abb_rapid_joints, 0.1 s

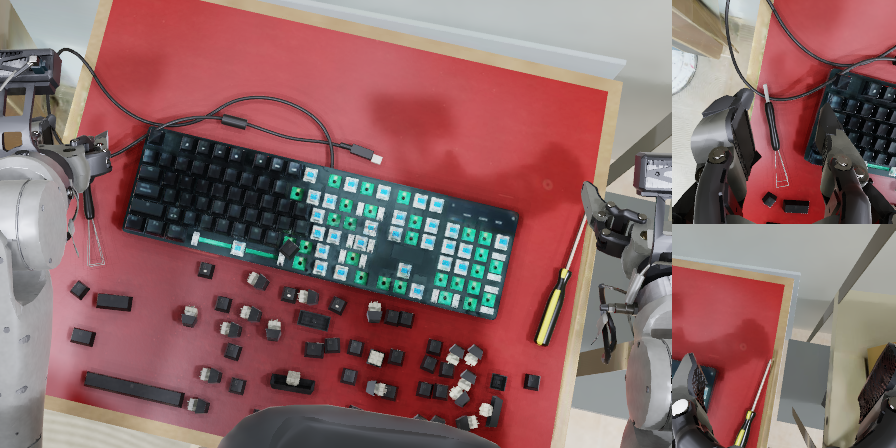R joints -88 -79 93 -125 -76 -4 63, 464 -249 155, 82 12 -57, 15 -99 1, 121. L joints 84 -81 -101 -120 77 8 -87, 408 334 101, 51 5 -86, 21 -97 7, 43. Camera 194 16 1222, 16 3 -99, 19 -98 0
T_ROB_R: MoveAbsJ [-88.3,-78.8,93.4,-125.5,-76.0,-4.0,62.7], vmax, fine, tool0;
T_ROB_R: g_MoveTo 120.6;
T_ROB_L: MoveAbsJ [84.2,-81.1,-100.8,-119.9,77.0,8.1,-87.1], vmax, fine, tool0;
T_ROB_L: g_MoveTo 43.3;

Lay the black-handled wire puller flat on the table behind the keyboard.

T_ROB_L: MoveAbsJ [84.7,-62.1,-88.3,-117.4,68.6,29.8,-87.3], vmax, fine, tool0;
T_ROB_L: g_MoveTo 32.1;
